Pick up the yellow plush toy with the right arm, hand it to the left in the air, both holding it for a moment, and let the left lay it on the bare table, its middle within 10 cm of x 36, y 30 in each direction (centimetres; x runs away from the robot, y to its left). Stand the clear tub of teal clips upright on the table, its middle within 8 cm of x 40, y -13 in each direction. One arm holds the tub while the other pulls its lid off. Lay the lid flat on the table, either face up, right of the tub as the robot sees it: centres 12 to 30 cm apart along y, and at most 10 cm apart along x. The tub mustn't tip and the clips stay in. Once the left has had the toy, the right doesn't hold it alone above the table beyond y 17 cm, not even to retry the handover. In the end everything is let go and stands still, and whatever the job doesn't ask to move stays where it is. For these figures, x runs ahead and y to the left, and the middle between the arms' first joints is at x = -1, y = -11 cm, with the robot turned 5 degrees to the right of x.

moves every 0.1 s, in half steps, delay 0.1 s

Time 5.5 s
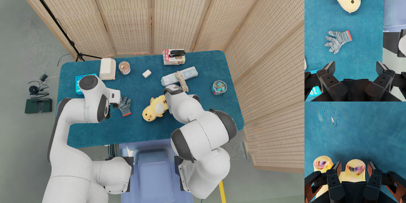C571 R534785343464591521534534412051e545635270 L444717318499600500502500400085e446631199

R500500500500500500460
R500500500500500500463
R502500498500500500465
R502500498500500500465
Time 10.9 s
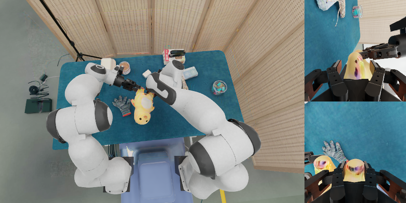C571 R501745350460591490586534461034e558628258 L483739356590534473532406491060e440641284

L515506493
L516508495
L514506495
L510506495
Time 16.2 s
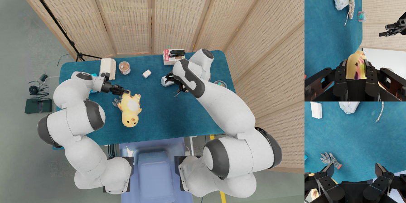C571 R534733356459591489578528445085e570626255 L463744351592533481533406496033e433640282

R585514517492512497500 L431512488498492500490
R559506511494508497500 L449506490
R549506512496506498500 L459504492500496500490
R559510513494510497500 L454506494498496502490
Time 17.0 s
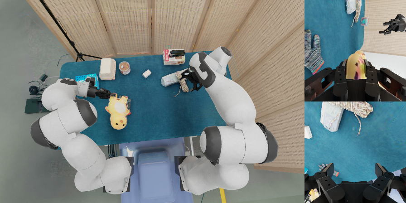C571 R557737361458590487570523432085e569628262 L441747347594532489533405501033e425643282

R585514515492512497500 L431510490498494502490
R561508511494508499500 L449504490
R549508510494508499500 L458506494498496500490
R559514513494510499500 L454508494498494500490
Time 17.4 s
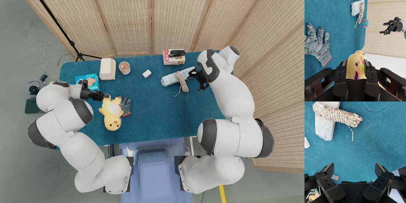C571 R569739364458590486565519427085e568630268 L430749345594533493533406504033e421645283

R583518515492512499500 L433510488498492500490
R561510509496508500500 L449504490
R551508510496506500500 L458504494498498500490
R559512511494510499500 L454508496498496500490
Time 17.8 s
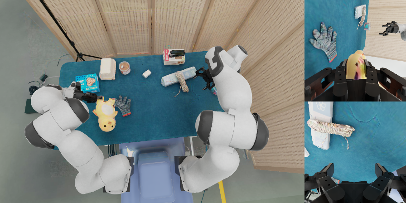C571 R580741366457589486560517422085e568634275 L419750343595532497533406507033e416647284

R583520513492512501500 L433510488498492500490
R559512509496508502500 L449504490
R549510508496508502500 L458506494498496500490
R559512511494510499500 L454512496498496502490
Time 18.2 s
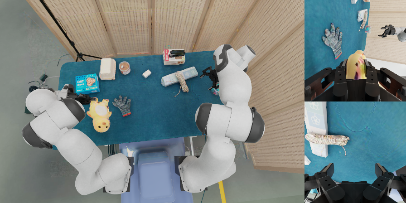C571 R592744369455588486554514417085e569638282 L408752341595532501532406509033e411651284

R583520513492512501500 L433516490498494500490
R559514509494508501500 L451506490498496498490
R549512508494506499500 L464514495498498500490
R557514511494510499500 L466528497
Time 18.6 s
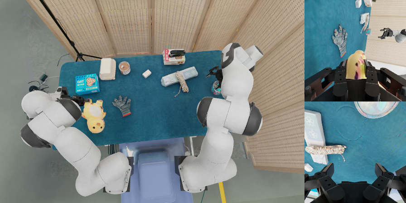C571 R603747371453587485548511413085e573644289 L397754340595532504531406512033e406655285

R581520511492512501500 L450538494498496502490
R564516506494508501500 L460524493
R553510509496506502500 L474524496
R555514513494510501500 L482532500
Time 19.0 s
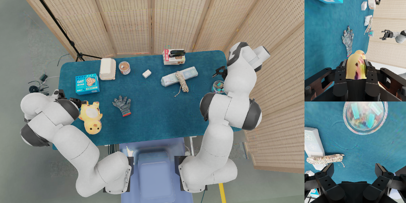C571 R615750373451586485542508410085e579651296 L390761338594533506531406513033e401661287

R579522511494512503500 L472550498
R562518505496508502500 L478536496
R551510508496508502500 L480528500
R557512511492510499500 L482530500
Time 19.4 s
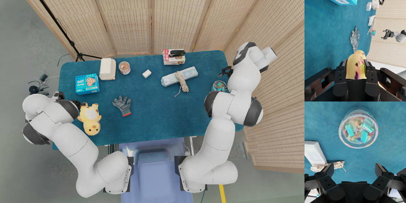C571 R626754376448584486536506407085e586658301 L385769337594533506532406513033e397668289

R577522511492512501500 L480544498
R562520503496508504500 L484534497
R544508506496506502500 L492518501
R538506505494506499500 L498508504
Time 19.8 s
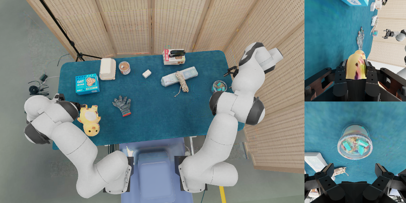C571 R637757378446583486529504404085e595667304 L382776337594532506531406513032e394674290

R542512504496506500500 L500514502
R540514499498506502500 L500516500
R530506499 L498512502
R520502500 L498504502
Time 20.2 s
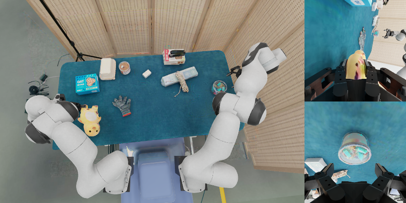C571 R643759379445582487526502403085e600673305 L382778337594533505532406513032e394676290

R520504498496502500500 L498506502
R522506496 L500508502
R526506498496504500500 L500510502
R524506498 L500508502
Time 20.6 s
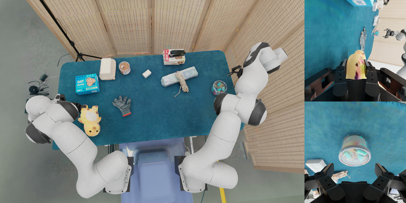C571 R645760380444582486525501403085e603676305 L382779337594533505532406513032e393676290

R520504498498504500500 L498506502
R516504495 L498504502
R513502493 L498502504
R508502495 L500500504502500500526
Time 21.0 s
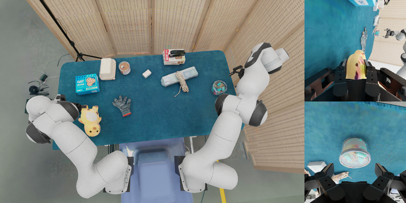C571 R647760380444582487523501403085e605678305 L382780337594533505532406513032e393677290

R508502495 L500500502502500500526
R511502493 L500502502500500500526
R511502493 L500502502500500500517
R511502493 L500502502500500500508
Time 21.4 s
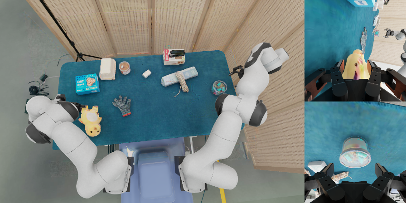C571 R647760381444582487523501403085e605678305 L382780337594532505532406513053e393677290

R511502493
R511502493
R508502495
R504500498
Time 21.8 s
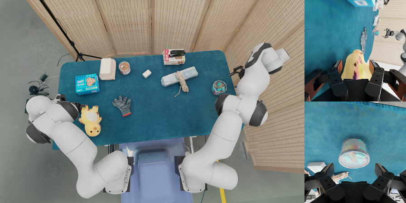C571 R648760380444582487523500403085e606678305 L382780337594532505532406513058e393677290

hold
hold
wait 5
R500530500 L478492498
R500560502 L454484498
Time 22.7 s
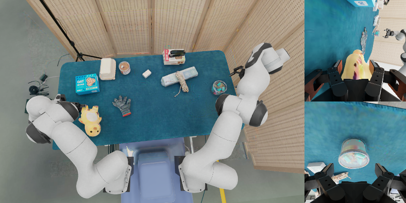C571 R648761380444582487523500403085e606679305 L381780337594533505532406513058e393678290

R500568504 L448480494
R497562506 L460466493504504500527
R497556506 L474452498510506501527
R497554506 L478450500510506501524
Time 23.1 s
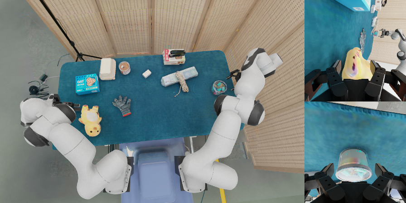C571 R648774380444582486523499403085e606685306 L372775337594533506532406510066e389680287

R490552501 L486444495514506501515
R486538501 L499440492520508502506
R480538498 L506428497520510504500
R484530499 L506448497512508503500
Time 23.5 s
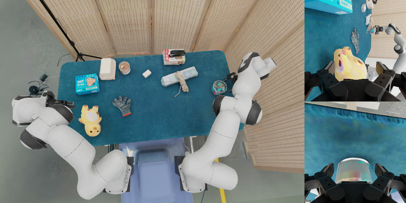C571 R646784380444582486523499403085e606688307 L370762337594533506533406497085e390674285

R480516498 L517458493516508501500
R474504496 L529456492524510502500
R472504494 L529448492522508504500
R467506491 L541458492524510506500
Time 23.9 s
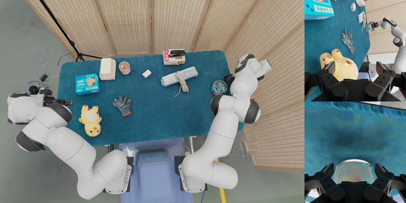C571 R641788379444582486523499403085e603686308 L373752337594534505534408481085e393665282

R463502489 L557478487532512503500
R450500478 L573494486532514505500
R438500469 L573496486528512506500
R450500470 L555498489520508504500
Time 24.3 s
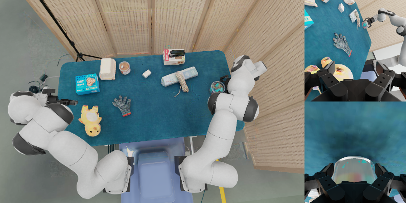C571 R633788376444582486523499403085e597679308 L384747335593536504534416459085e401654279

R454500470 L555504489522508502500
R453500468 L559504489526510504500
R451500468 L563500489522508504500
R448500469 L565500490522508504500
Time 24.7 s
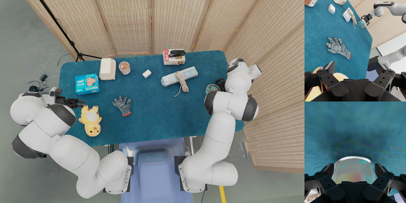C571 R623788370444582486523499403085e590669307 L397747334593537504532425443085e407646276

R449500467 L563502489526508502500
R453500468 L557504489522508504500
R448500469 L561502491522508504500
R446500469 L565500492526508504500
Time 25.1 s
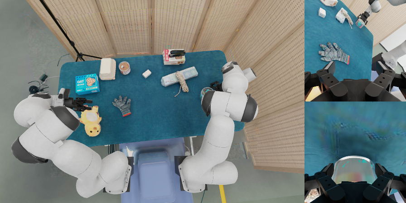C571 R613788364444582486523499403085e584662304 L409747332592538504530436429085e413640272

R450500470 L561502489522506504500
R450500470 L561502489522508504500
R448500469 L563500489526510502500
R452500470 L559504491522508502500
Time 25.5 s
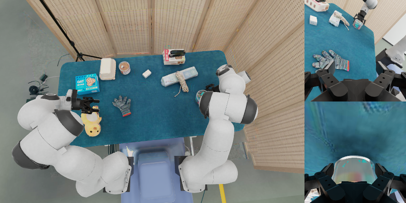C571 R603788358444582486523499403085e579656300 L421747331592539505526451417085e419635267

R450500470 L561504489524508504500
R448500469 L563500491528510504500
R451502468 L561500489522508504500
R448500469 L561504489522506504500
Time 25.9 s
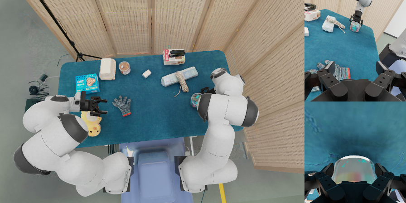C571 R593788352444582486523499403085e576650296 L434747329591541506520467408085e425632263

R444500471 L563504489526508504500
R448500473 L559504489522508504500
R446500473 L561506491522508504500
R444500473 L561510493528510502500
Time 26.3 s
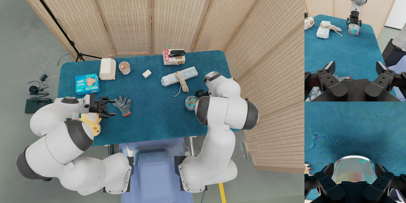C571 R583788346444582486523500403085e572646292 L447748327591542507515484403085e431629259

R450500476500502500500 L555512489522508502500
R448500479500504498500 L557518491514504503500
R445500481502506500500 L557520493510502503500
R446500477 L557522489508502501500
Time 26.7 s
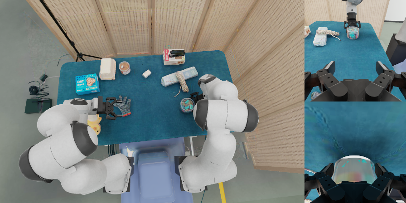C571 R573788342444582487521500402085e569643288 L458750326590542508510497401085e434628258

R446500479500504500500 L555528491
R445500483 L553530493
R445498481 L553534493
R444500479500504498500 L555536493
